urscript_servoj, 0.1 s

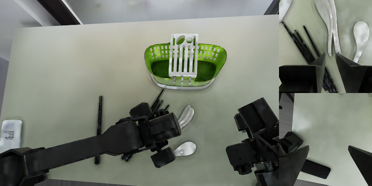R joints -34 62 48 -77 0 -80, 130 -316 108, -1 -1 -100, 95 30 -1, 86. L joints -4 123 97 -51 -2 -9, 162 -54 52, 11 -20 -97, -87 -49 0, 22. Camera 128 -113 775, 22 17 -96, 5 -99 -16
servoj([-0.5906, 1.0842, 0.8441, -1.3427, 0.0022, -1.3910]) # right
rq_move(0) # right
servoj([-0.0674, 2.1448, 1.7000, -0.8942, -0.0341, -0.1650]) # left
rq_move(191) # left

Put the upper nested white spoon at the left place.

servoj([-0.0642, 2.1474, 1.6907, -0.8831, -0.0335, -0.1669]) # left
rq_move(190) # left
